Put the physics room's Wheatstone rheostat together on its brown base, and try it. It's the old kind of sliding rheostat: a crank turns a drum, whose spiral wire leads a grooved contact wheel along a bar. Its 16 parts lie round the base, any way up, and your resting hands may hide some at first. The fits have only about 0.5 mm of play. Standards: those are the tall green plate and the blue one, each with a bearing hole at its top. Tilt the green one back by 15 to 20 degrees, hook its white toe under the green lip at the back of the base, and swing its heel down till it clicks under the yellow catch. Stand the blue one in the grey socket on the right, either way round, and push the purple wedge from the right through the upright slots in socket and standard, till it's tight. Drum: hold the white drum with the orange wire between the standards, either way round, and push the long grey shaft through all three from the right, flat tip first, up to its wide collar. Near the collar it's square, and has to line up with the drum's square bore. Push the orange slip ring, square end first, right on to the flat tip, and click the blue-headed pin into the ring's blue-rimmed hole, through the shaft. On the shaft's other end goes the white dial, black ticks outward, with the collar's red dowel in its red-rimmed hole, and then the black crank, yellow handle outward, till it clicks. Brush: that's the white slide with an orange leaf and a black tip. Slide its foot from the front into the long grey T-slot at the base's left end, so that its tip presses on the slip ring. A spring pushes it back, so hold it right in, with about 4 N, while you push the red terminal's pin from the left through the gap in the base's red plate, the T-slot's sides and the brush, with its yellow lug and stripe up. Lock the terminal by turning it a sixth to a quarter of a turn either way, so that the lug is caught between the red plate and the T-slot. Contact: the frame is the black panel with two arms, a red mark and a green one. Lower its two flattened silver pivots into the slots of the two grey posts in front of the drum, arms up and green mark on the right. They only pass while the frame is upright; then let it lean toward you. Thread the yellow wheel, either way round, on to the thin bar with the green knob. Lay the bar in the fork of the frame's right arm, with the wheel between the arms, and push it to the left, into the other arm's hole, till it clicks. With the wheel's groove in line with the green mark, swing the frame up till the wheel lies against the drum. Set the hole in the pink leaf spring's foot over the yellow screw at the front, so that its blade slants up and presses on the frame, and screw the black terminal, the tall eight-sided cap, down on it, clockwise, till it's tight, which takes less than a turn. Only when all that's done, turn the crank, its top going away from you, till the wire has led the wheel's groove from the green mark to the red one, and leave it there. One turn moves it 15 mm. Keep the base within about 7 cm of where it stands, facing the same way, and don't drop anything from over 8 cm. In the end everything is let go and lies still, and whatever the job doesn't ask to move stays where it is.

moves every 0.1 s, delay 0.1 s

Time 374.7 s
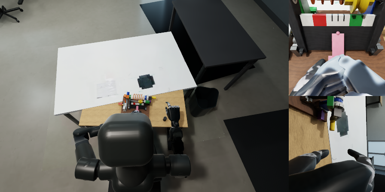C562 R544741361458555572489418556034e570765256 L491777360508570571599498490045e400744305

R499494495494481480500 L497492499
R499496493493481480500 L497486496
R498498491491481481500 L497477493
R497499489489481482500e558455523 L498469491
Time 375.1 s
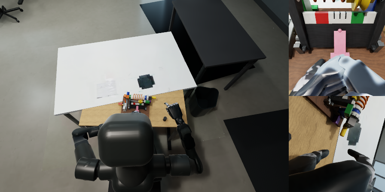C562 R542741357456572553457431558035e591755262 L490776357507572569600499490046e397743305

R496500487488480484500e555450525 L485463497
R498500486487481485500 L470462504501499499500
R500502487486482486500 L450464516
R500504487484483487500e533449530 L440466522502498500500
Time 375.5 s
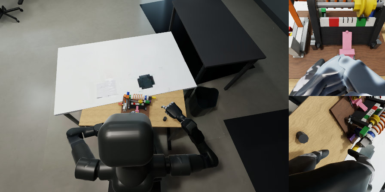C562 R539743350458587525432451554035e607739272 L481766355509574567599498489046e389736303

R504512491485485485500e527451531 L433467523502497501500
R510520494487487481500 L432466522503497501500
R515531498490489479500 L432465519504498500500e461462472
R516537502494490478500 L432465516505498499500e465464469
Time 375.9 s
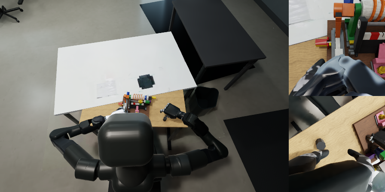C562 R541752345476597500414479547035e614726281 L459757359509575566599498489046e374721296

R513535503497492483500e503483519 L435469512505497500500
R508530503498494488500e503484515 L440473507504497501500
R507522503500497493500 L453474506505498500500
R503517503501499497500 L463476505505499500500
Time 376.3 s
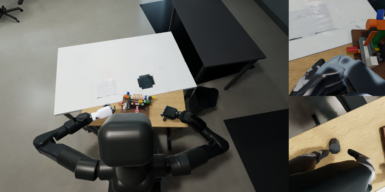C562 R546765346495600496409497540035e615722287 L438749361508573568599498490046e365710286

R499510500e502492504 L474481503504499500500
R497506498e504486506 L481482503504499500500
R502501500 L490486503504500500500
R503496504 L497488503504500499500
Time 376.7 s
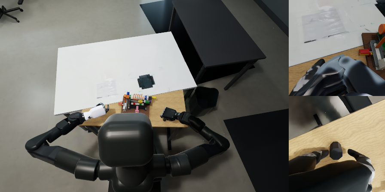C562 R545769345496600495408498539035e615720288 L430746360507573568600499491046e362705282

R501498502 L501490503503500499500
L502491503503500499500
L502490504503500499500
L502490504503501499500
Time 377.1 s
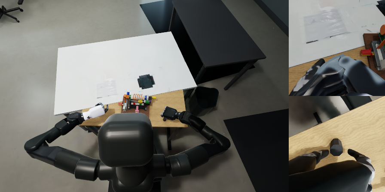C562 R546768345496600495408498540035e615719288 L429745361507572569600499491046e361705281

L502493503
L501496501
L501497501
L501498501
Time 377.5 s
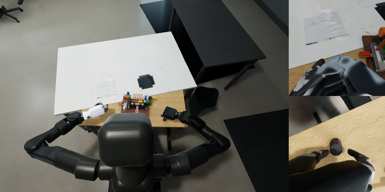C562 R545768346496600495408498540035e615719288 L430744361508571570600498490046e361705281

hold
hold
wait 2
R501508500499501500500
R502517499499503499500
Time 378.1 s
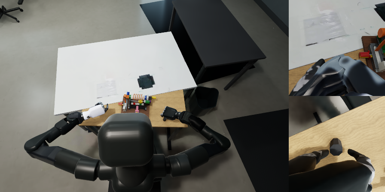C562 R546768346496600496408498540035e615719288 L430744361508571570599498490046e361705282

R501519498
R498518496e500497503
R498511497e501493505
R501503499
